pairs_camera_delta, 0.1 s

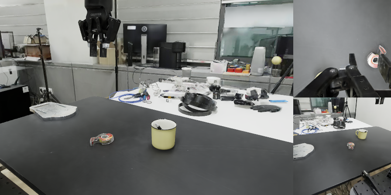R -135 -124 572, -6 98 17, -84 -14 52, 34. Camera 399, 0 -96 -29

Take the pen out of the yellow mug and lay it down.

position x=+36 y=+21 z=+25 rotation rx=-1.8 ry=-1.5 rz=-0.2 grip=-1
